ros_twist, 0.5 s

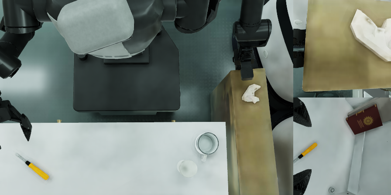R 373 -340 222, 77 22 -60, 27 -96 0, 92. L 35 543 -151, 24 19 -95, 4 -98 -19, 3. Camera 393 103 1426, -15 0 -99, 1 100 0

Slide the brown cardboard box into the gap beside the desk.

right_twist: {linear: {x: 0.000, y: 0.000, z: 0.000}, angular: {x: 0.00, y: 0.00, z: 0.00}}
right_gripper: {position: 0.092}
left_twist: {linear: {x: 0.013, y: 0.008, z: -0.005}, angular: {x: -0.01, y: 0.02, z: 0.00}}
left_gripper: {position: 0.004}
